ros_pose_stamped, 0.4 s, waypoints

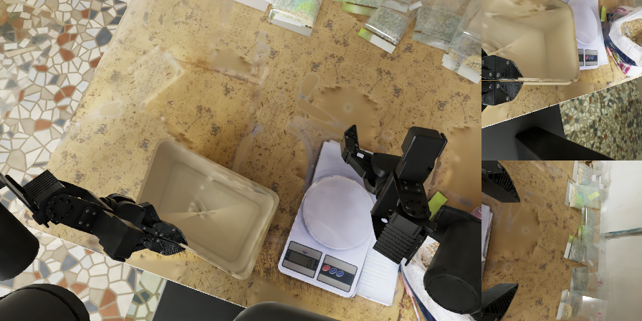R 471 -92 137, 80 16 -58, 18 -98 -3, 108. L 136 195 117, 0 -68 -73, -99 12 -12, 4. Camera 149 78 845, 23 9 -97, 36 -93 0
right_pose: {position: {x: 0.4708, y: -0.0917, z: 0.1371}, orientation: {x: -0.885, y: -0.071, z: -0.457, w: 0.054}}
right_gripper: {position: 0.1080}
left_pose: {position: {x: 0.1356, y: 0.1945, z: 0.1171}, orientation: {x: 0.602, y: -0.711, z: 0.279, w: 0.234}}
left_gripper: {position: 0.0042}

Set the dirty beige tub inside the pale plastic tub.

right_pose: {position: {x: 0.4708, y: -0.0918, z: 0.1371}, orientation: {x: -0.885, y: -0.071, z: -0.456, w: 0.055}}
left_pose: {position: {x: 0.1359, y: 0.1957, z: 0.1192}, orientation: {x: 0.603, y: -0.710, z: 0.281, w: 0.232}}
left_gripper: {position: 0.0269}
